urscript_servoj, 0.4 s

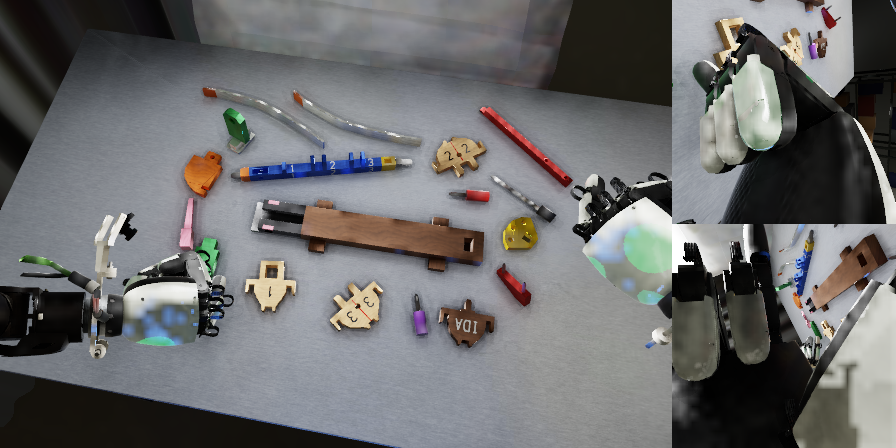R joints -58 -39 53 -10 57 -114, 465 -295 184, 59 -7 -81, -48 -83 -28, 96, tips 35 136 68, 37 13 82, 24 77 -1, 40 74 -13, 55 71 -26. L joints 90 -50 65 32 -78 108, 355 249 35, 49 -3 -87, -5 -100 0, 57, tips 18 -112 84, 20 -32 92, 15 -74 13, 32 -73 3, 49 -72 -7. Camera 152 16 750, 40 6 -92, 14 -99 0
servoj([-1.0170, -0.6775, 0.9271, -0.1773, 0.9864, -1.9823]) # right
rq_move(0) # right
set_thumb([0.035, 0.136, 0.068]) # right
set_index([0.037, 0.013, 0.082]) # right
set_middle([0.024, 0.077, -0.001]) # right
set_ring([0.040, 0.074, -0.013]) # right
set_little([0.055, 0.071, -0.026]) # right
servoj([1.5794, -0.8783, 1.1335, 0.5583, -1.3582, 1.8921]) # left
rq_move(100) # left
set_thumb([0.018, -0.112, 0.084]) # left
set_index([0.020, -0.032, 0.092]) # left
set_middle([0.015, -0.074, 0.013]) # left
set_ring([0.032, -0.073, 0.003]) # left
set_little([0.049, -0.072, -0.007]) # left

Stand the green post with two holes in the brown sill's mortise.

servoj([1.5662, -0.9221, 1.1733, 0.5670, -1.3417, 1.8986]) # left
rq_move(108) # left
set_thumb([0.018, -0.113, 0.085]) # left
